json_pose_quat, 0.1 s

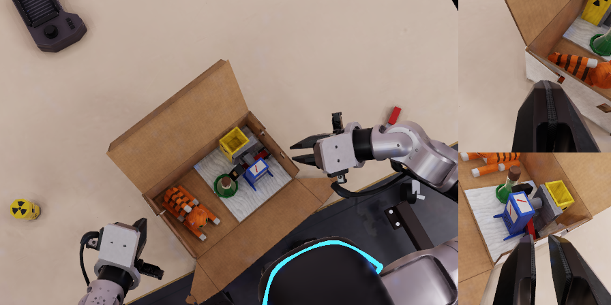R 241 -110 112, 35 75 -56, 93 -20 31, 14. L 239 171 90, 62 -53 -58, -64 -77 2, 0. Camera 123 67 918, 20 -9 -98, -41 -91 0
{"right": {"position": [0.241, -0.110, 0.112], "rotation": [0.171, -0.640, -0.609, -0.437], "gripper": 0.014}, "left": {"position": [0.239, 0.171, 0.090], "rotation": [0.165, 0.837, -0.299, 0.427], "gripper": 0.000}}

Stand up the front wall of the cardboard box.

{"right": {"position": [0.217, -0.106, 0.122], "rotation": [0.096, -0.579, -0.655, -0.476], "gripper": 0.022}, "left": {"position": [0.240, 0.175, 0.089], "rotation": [0.155, 0.841, -0.296, 0.427]}}
